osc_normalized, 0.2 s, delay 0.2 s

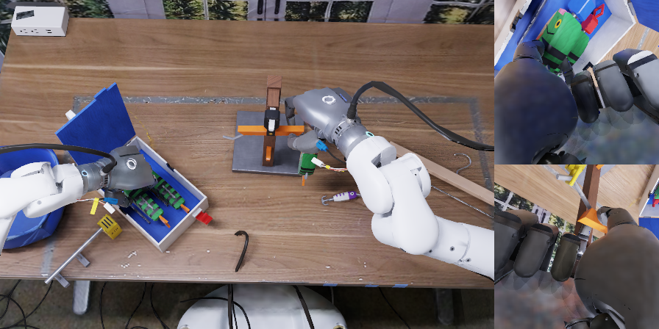R 510 -36 313, 13 17 -98, -99 7 -13, 10, tips -67 -152 222, -66 -169 224, -35 -148 128, -15 -150 123, 1 -156 118. L 470 291 91, 10 22 -97, 74 -67 -7, 27, tips -57 152 220, -57 188 220, -27 155 120, -5 155 118, 13 161 109. Camera 53 51 1195, 40 -1 -92, -1 -100 0

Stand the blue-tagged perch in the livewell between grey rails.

[0.000, 0.000, 0.000, 0.000, 0.000, 0.000, 1.00, 0.000, 0.000, 0.000, 0.000, 0.000, 0.000, 0.000, 0.000, 0.000, 0.000, 0.000, 0.000, 0.000, 0.000, 0.000, 0.002, 0.002, -0.049, 0.003, -0.004, -0.001, 0.99, 0.000, 0.000, 0.000, 0.000, 0.000, 0.000, 0.000, 0.000, 0.000, 0.000, 0.000, 0.000, 0.000, 0.000, 0.000]
